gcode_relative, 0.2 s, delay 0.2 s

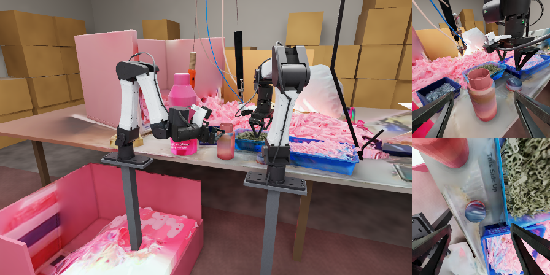R 219 -226 135, 9 4 -99, 97 -25 8, 94. L 124 -43 157, 85 -52 -5, -53 -84 -13, 98. Camera -813 -326 447, 90 30 -32, 32 -95 0

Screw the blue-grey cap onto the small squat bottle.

T1 G91 G1 X0.3 Y-3.6 Z-7.7 A-0.4 B0.6 C0.5 S93.4
T2 G91 G1 X1.0 Y-2.1 Z-16.7 A0.3 B0.5 C0.9 S98.2
